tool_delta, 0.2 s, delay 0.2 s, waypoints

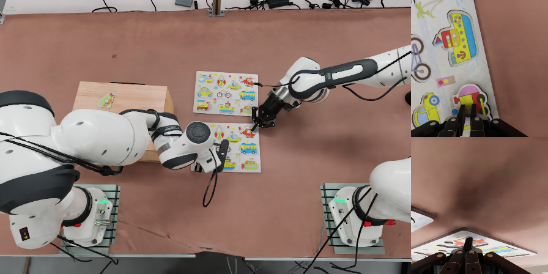R 192 1024 376, -54 65 -54, 70 -1 -71, 0. L -33 1010 231, 1 100 -1, -24 -1 -97, 12. Camera 1041, -2 95 31, 100 2 0

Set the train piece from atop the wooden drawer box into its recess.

R511490515501500499500 L498503507499500501488
